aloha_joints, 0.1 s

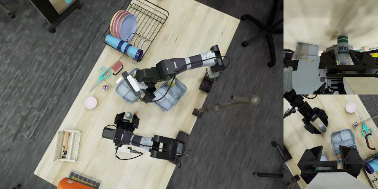R joints 39 107 106 -56 -11 -17, 350 88 211, 28 49 -83, 87 -50 0, 65. L joints 14 109 72 -53 40 -91, 357 212 59, 16 -62 -76, 97 26 -1, 56. Camera 239 257 1244, 9 -16 -98, -90 -45 -1
[0.250, 1.902, 1.248, -0.921, 0.704, -1.586, 0.60, 0.688, 1.874, 1.842, -0.976, -0.195, -0.305, 0.70]

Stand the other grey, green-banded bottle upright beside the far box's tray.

[0.269, 1.867, 1.333, -1.112, 0.698, -1.547, 0.61, 0.688, 1.874, 1.842, -0.976, -0.195, -0.305, 0.70]
